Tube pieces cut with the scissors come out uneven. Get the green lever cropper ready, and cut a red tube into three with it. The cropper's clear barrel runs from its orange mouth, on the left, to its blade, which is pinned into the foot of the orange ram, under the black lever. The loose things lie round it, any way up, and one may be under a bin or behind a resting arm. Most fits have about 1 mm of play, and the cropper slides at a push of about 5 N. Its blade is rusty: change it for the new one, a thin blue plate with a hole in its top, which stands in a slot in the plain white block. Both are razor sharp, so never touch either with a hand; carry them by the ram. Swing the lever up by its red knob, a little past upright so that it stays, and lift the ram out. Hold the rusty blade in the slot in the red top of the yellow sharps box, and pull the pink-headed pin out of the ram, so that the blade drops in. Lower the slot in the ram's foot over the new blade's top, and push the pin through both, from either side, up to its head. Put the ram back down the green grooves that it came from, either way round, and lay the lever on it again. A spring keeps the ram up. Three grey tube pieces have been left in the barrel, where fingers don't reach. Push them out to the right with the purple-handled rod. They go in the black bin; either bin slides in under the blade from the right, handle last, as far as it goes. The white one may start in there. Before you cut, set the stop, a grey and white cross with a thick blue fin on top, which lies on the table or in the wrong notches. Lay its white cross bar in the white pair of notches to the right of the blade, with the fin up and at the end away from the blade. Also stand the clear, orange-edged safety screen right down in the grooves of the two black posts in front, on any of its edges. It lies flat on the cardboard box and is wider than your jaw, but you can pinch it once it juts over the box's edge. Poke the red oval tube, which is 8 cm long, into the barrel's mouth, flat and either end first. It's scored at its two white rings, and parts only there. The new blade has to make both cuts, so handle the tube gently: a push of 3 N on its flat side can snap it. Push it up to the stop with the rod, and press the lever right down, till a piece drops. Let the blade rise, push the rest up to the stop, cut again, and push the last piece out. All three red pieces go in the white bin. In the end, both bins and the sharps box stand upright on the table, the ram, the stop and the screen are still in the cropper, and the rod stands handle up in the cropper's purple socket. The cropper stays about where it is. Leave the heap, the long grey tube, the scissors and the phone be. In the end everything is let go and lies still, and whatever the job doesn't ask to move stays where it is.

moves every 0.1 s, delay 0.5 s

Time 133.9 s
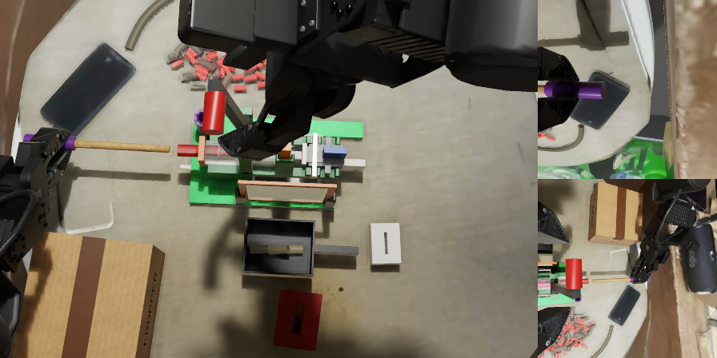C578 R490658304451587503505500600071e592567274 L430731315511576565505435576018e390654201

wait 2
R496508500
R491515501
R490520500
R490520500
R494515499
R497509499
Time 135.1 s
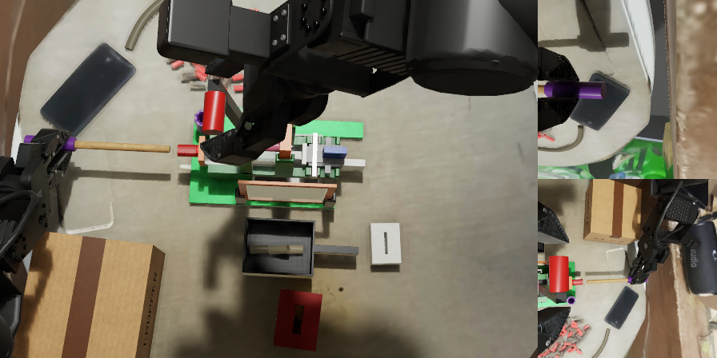C578 R485666304450587503505500600071e587570278 L430732315510576564505435576018e390654201

R500500500500500500491
R500500500500500500491
R512500499500500498490
R524499499499500495490
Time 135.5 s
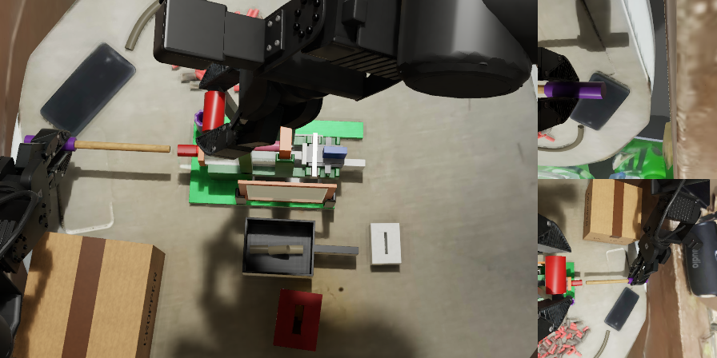C578 R485667304450587503505500600052e586571279 L430732315510576564505435576018e390654201

R535501499499501492490
R538503498500501491490
R526503499500501494490
R525506499499500494490
R532510498499500492490
R530510498499501492490
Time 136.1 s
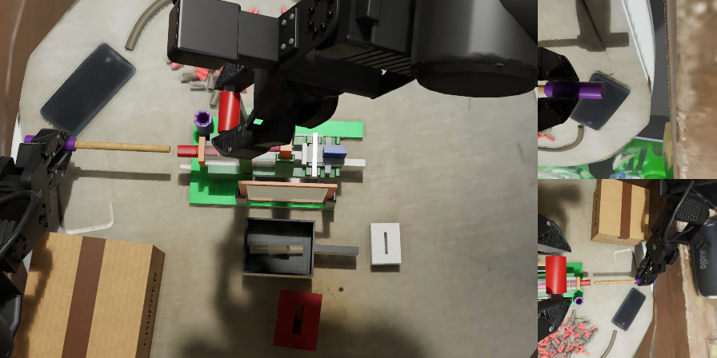C578 R492667304455589502505500600052e588569277 L430732315510576564505435576018e390654201

R530514498499501492490
R532519498499500491490
R530519498499500491490
R527522498499501493490
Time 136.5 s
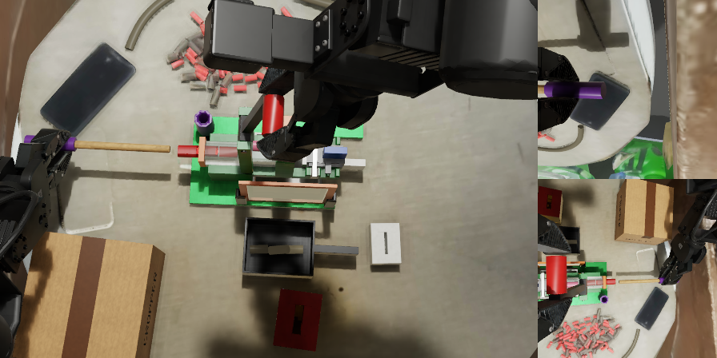C578 R501669303463593502504500600052e591568275 L430732315510576564505435576018e390654201

R528527498500501494490
R525526498499501495490
R520527498499500496490
R519531498499500495490
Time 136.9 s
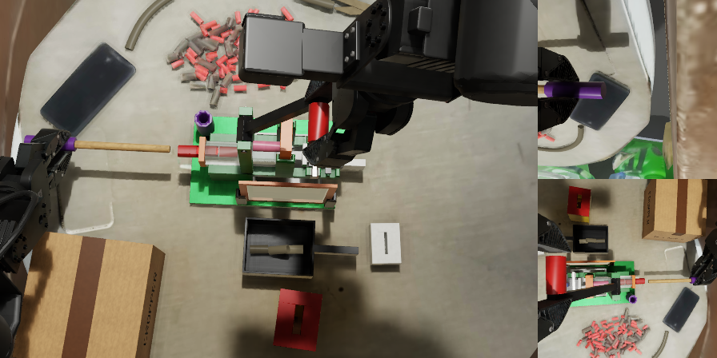C578 R513674303473596501504500600052e592568274 L430732315510576564505435576018e390654201

R515527498499501496490
R511528498499500496490
R510532499500500495490
R506523499500500497490
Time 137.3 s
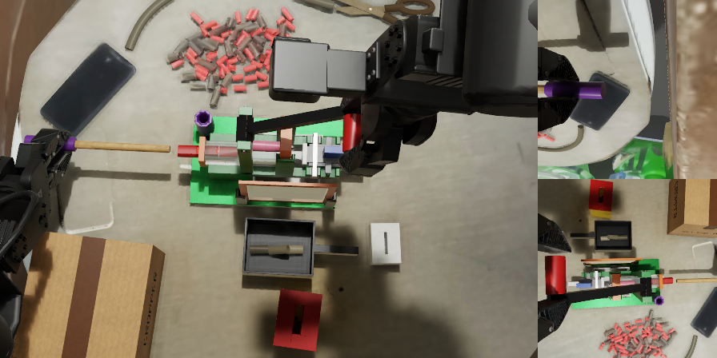C578 R522684303481598501505500600052e593571275 L430732315510576564505435576018e390654201

R503520499499500498490
R502521499499500497490
R501518499
R500508499500500499514
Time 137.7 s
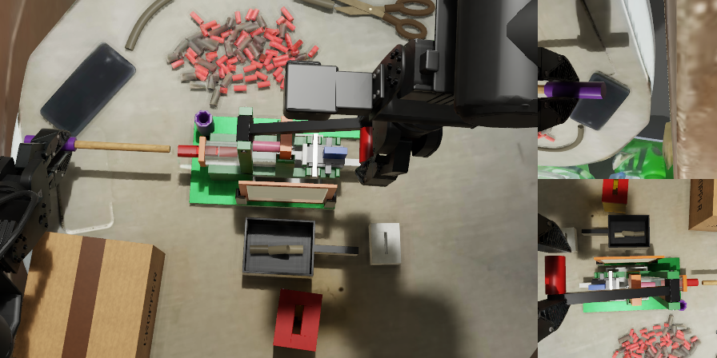C578 R529697302488599501505500600052e591576280 L430732315510576564505435576018e390654201

R500502499500500500513
R500500499500500500510
hold
hold
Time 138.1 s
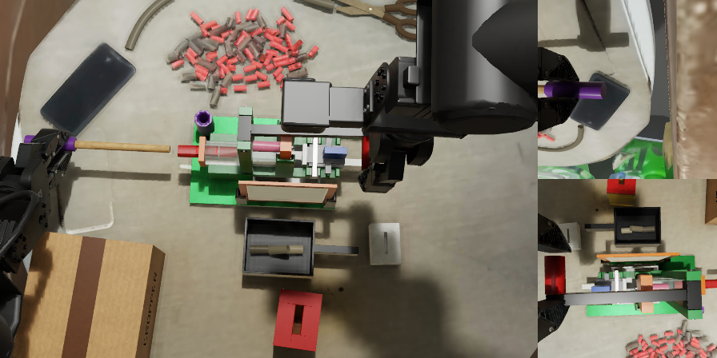C578 R530704302492600500505500600052e587579283 L430732315510576564505435576018e390654201

hold
hold
R501492500500501501500
R502484500500501502500
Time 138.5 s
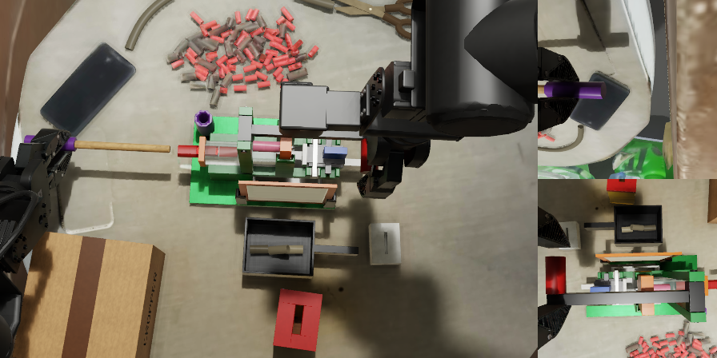C578 R529705302492600501505500600063e587580284 L430732315510576564505435576018e390654201

R503479501500500503500
R503479502
R502487502501501501460
R501495502501500501460
R501500500500500500460
R501500500500500500465
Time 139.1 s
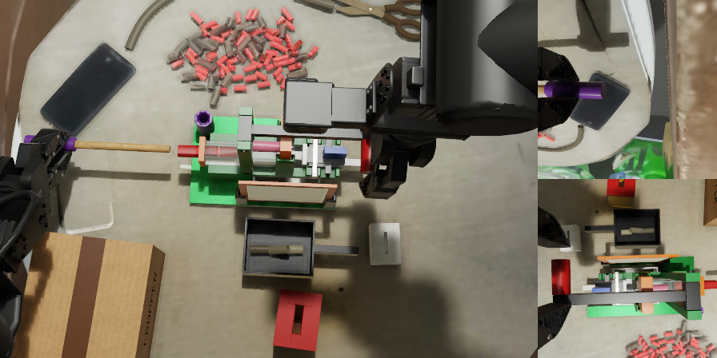C578 R530700301489599500505501600063e590578282 L430732315510576564505435576018e390654201

R500500500500500500476
R500500500500500500489
hold
hold
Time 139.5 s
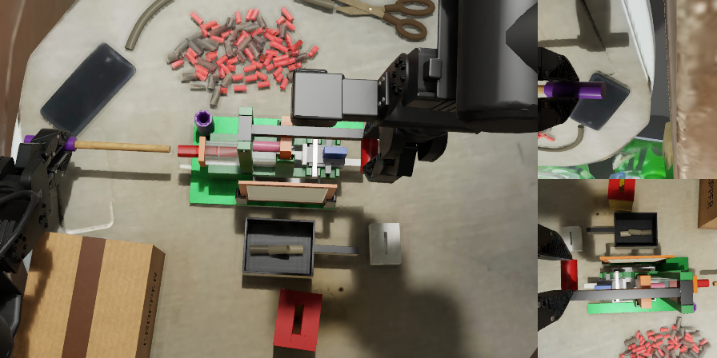C578 R530697302488599501505500600030e592576279 L430732315510576564505435576018e390654201

hold
hold
hold
hold
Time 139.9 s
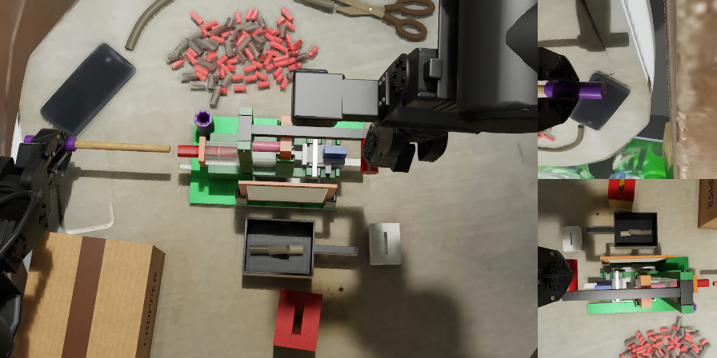C578 R530697302488599501505500600000e592576279 L430732315510576564505435576018e390655201

hold
L504501499499500499490
L507501499
L510500499
L510501498
L514501498
L517500498
L521500498
L520499499
L521499499
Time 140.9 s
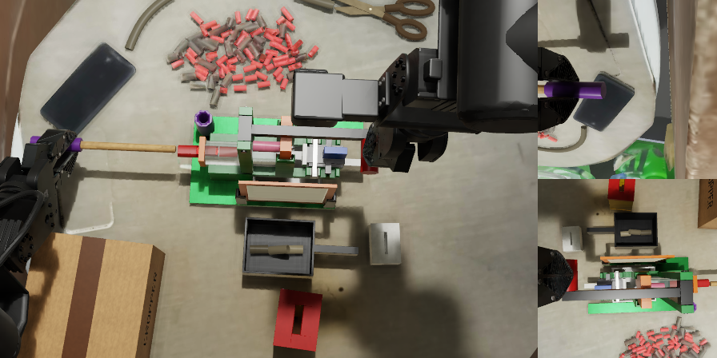C578 R530697302488599501505500600000e592576279 L433732314511576564504435576018e391656202

L521499499
L522500499
L520500500e512513502
L514499500e510510501
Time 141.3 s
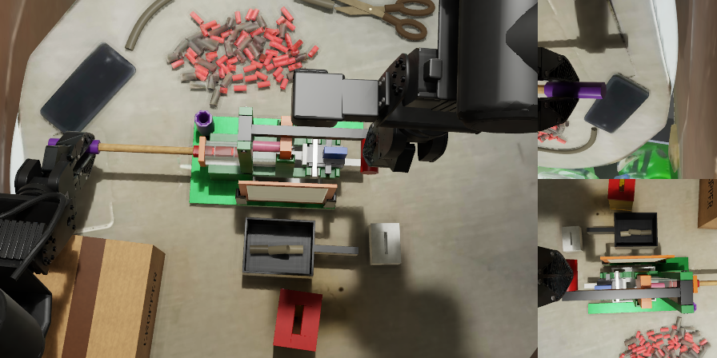C578 R530697302488599501505500600000e592576279 L439732314511576564504436576018e394659203

L511501498
L509500499
L510501498
L508500499
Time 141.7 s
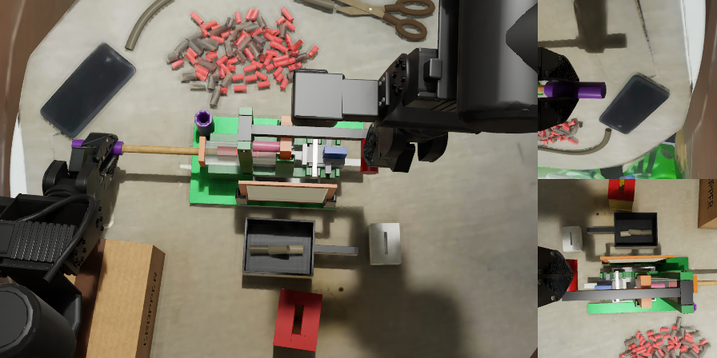C578 R530697302488599501505500600000e592576279 L447732313511576564504435576018e397663204

L508500500
L506499501
L505499500
L505499500
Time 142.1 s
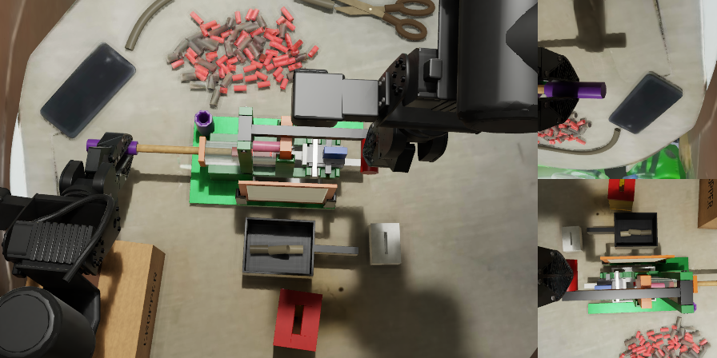C578 R530697302488599501505500600000e592576279 L451732313511576564504435576018e400666205

L506500500
L503500501
hold
hold
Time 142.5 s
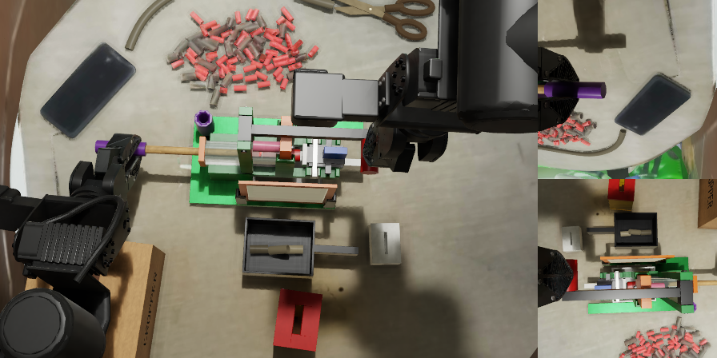C578 R530697302488599501505500600000e592576279 L454732313511576564504436576018e401667205

hold
hold
hold
hold
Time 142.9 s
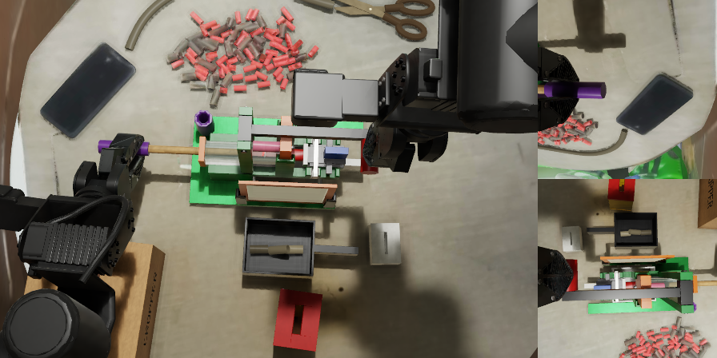C578 R530697302488599501505500600000e592576279 L455732313511576564504436576018e402667206

R500504501 L500500500
R501509501 L498500500
R499518500
R498524499
R498526498
R497526498
R497520498
R498515498
R502497498
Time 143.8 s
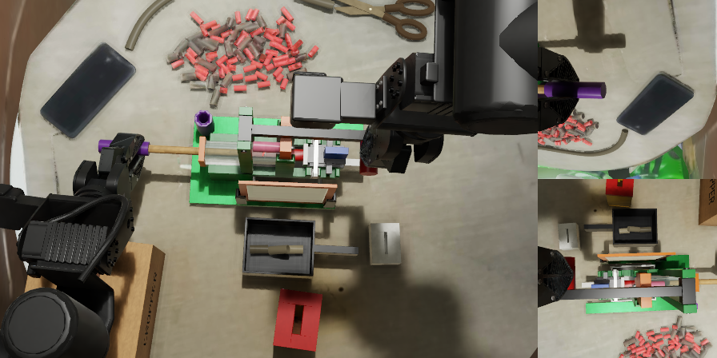C578 R530701302488599501505499600000e591579281 L455732313511576564504436576018e402667206

R505484498
R505480500
R503483501
R502485500
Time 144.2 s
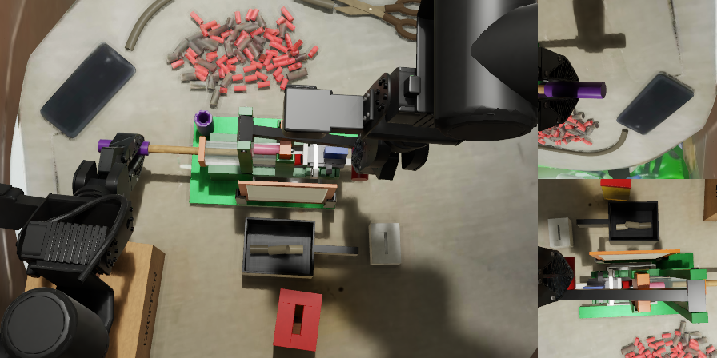C578 R528709303488599501505499600000e589583284 L455732313511576564504436576018e402667206

R501488500
R501490500
R501492500
R500493500
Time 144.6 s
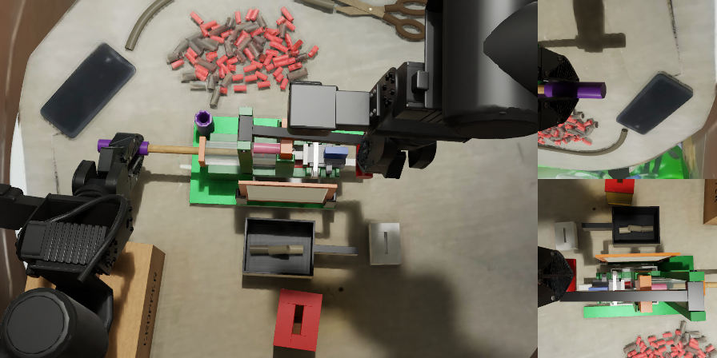C578 R530704302488599501505500600000e590580283 L454732313511576564504436576018e402667206

R500493500
R500493500
R500494500
R500496500
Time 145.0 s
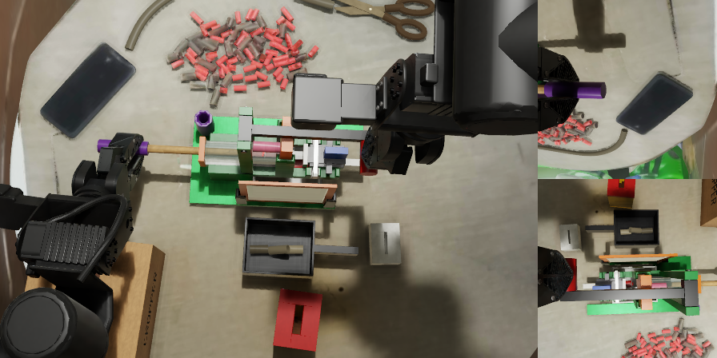C578 R530700302488599501505500600000e592578281 L454732313511576564504436576018e402667206

R500499499
hold
hold
hold
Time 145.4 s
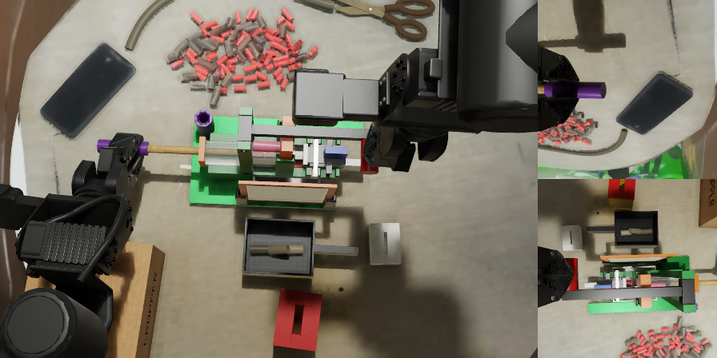C578 R531697302488599501505500600000e592576279 L454732313511576564504436576018e402667206

L506500499
L511500499
L512501498
L509500499
L508499500
L510499500
